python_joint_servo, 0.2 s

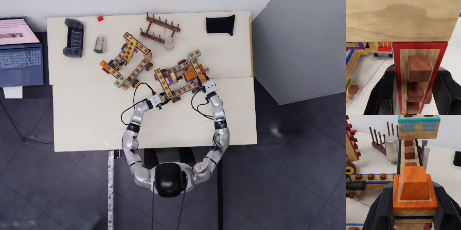R joints -65 -49 34 38 60 18 18, 489 -196 182, 90 36 -26, 37 -93 -1, 31. L joints -68 32 -51 43 -50 4 -45, 408 -19 126, 35 -90 -26, -93 -36 1, 31. Camera 240 -24 1505, 5 -1 -100, -9 -100 0
right.servo_j([-1.140, -0.863, 0.600, 0.657, 1.055, 0.311, 0.306])
right.gripper.move(0.031)
left.servo_j([-1.189, 0.559, -0.883, 0.752, -0.876, 0.066, -0.783])
left.gripper.move(0.031)

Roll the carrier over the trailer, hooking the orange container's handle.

right.servo_j([-1.178, -0.851, 0.608, 0.762, 1.023, 0.280, 0.373])
right.gripper.move(0.000)
left.servo_j([-1.225, 0.495, -0.890, 0.835, -0.855, 0.045, -0.786])
left.gripper.move(0.000)
